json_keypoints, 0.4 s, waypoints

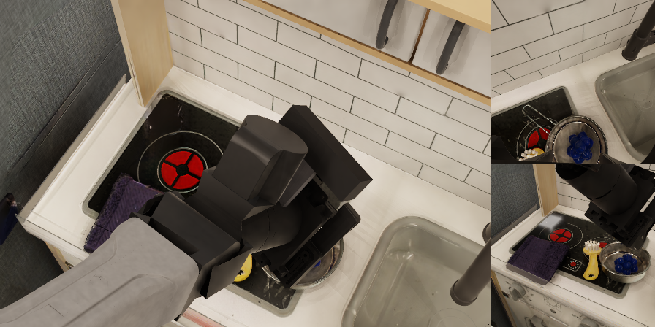R 366 -82 84, 64 -28 -72, -42 -91 -2, 57. Camera 84 -177 828, 40 21 -89, 48 -88 0
{"arm": {"points": [289.7, -48.7, 170.1, 382.2, -47.3, 84.5, 349.7, -117.5, 83.1]}}

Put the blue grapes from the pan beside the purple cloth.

{"arm": {"points": [284.0, -50.7, 155.0, 372.3, -50.3, 64.7, 337.2, -121.0, 64.6]}}
